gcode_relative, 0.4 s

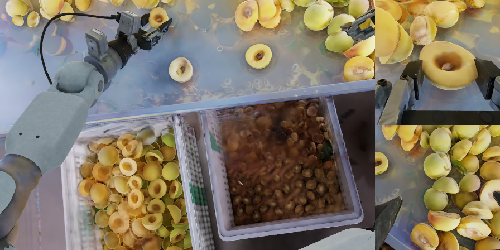R 424 -337 542, 55 14 -82, 24 -97 0, 101. L 717 26 417, 49 -71 -50, -83 -56 0, 50. Camera 135 -67 1249, 32 17 -93, -39 -88 -29

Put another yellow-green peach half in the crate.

T2 G91 G1 X-18.6 Y-2.4 Z44.2 A0.1 B0.1 C-0.1 S45.3
